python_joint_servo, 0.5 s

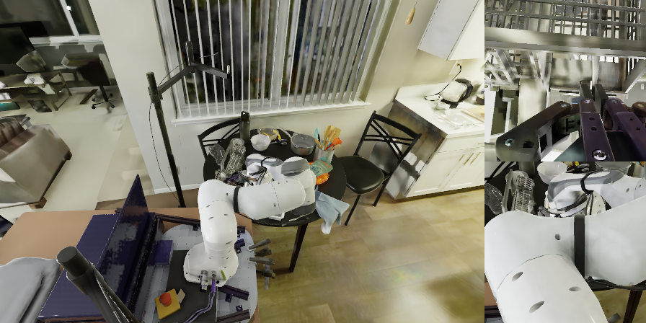R joints 10 84 54 -112 -10 146 -115, 564 -15 161, 26 83 -49, -96 26 -6, 9. Camera -489 -61 1211, 76 -4 -65, -5 -100 0
arm.servo_j([0.183, 1.473, 0.943, -1.949, -0.172, 2.555, -1.999])
arm.gripper.move(0.009)

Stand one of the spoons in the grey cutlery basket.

arm.servo_j([0.228, 1.528, 0.914, -1.869, -0.129, 2.537, -2.074])
arm.gripper.move(0.000)
